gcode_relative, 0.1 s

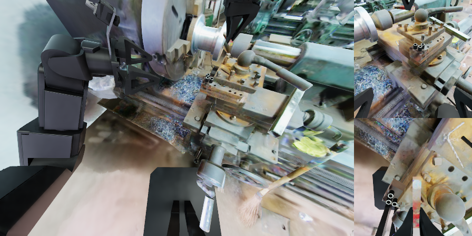R 567 -123 1231, 8 -5 -100, 9 -99 6, 7. L 481 101 1198, 29 -89 -35, -95 -31 -1, 100. Base. Camera 220 26 1376, 50 2 -87, 1 -100 -1

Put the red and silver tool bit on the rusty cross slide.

T1 G91 G1 X6.3 Y-10.7 Z-1.2 A0.1 B-0.1 C3.5 S0.0
T2 G91 G1 X0.0 Y0.0 Z0.0 A0.0 B0.0 C0.0 S99.5
